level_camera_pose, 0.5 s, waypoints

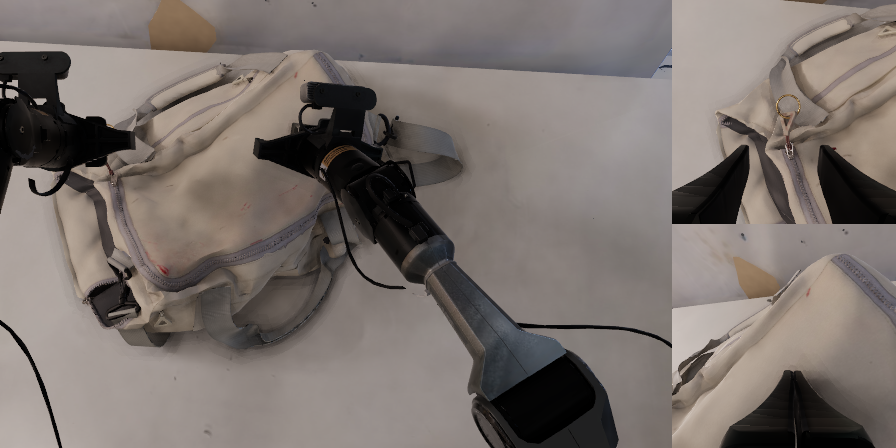R -47 749 463, -42 57 71, 89 41 19, 0. L -302 693 414, 0 88 47, 100 -1 0, 49. Camera 895, 0 91 41, 100 0 0
R488687366458557571589541519000 L424673353500588547600499500049

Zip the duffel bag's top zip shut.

R488694364460563567590539518000 L429676349505588547600495499030
